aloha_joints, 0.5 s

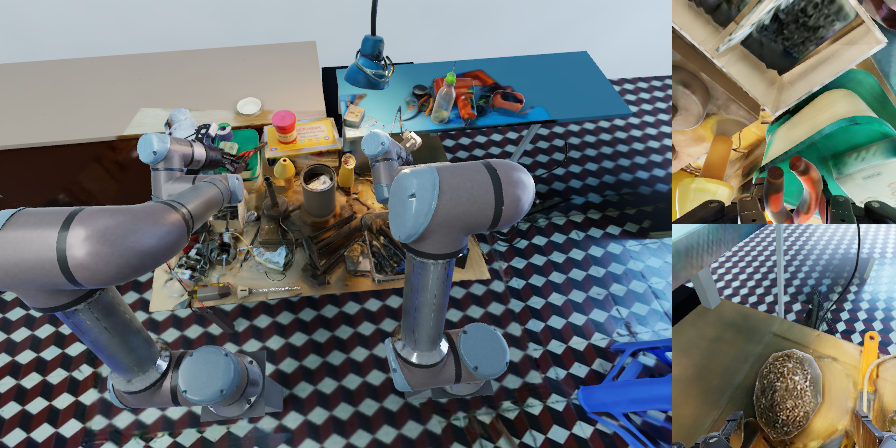R joints 92 -64 113 -157 -124 -120, 610 -290 78, 28 -55 -79, -89 -46 0, 87. L joints 87 -73 115 -165 -117 36, 630 281 161, 47 -48 -74, 72 70 1, 43. Camera -118 30 1006, 50 -3 -86, -8 -100 -1
[1.521, -1.274, 2.009, -2.888, -2.034, 0.620, 0.49, 1.614, -1.125, 1.964, -2.734, -2.171, -2.099, 1.00]

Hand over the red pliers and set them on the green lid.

[1.521, -1.264, 2.014, -2.901, -2.034, 0.619, 0.03, 1.617, -1.113, 1.963, -2.754, -2.188, -2.101, 1.00]
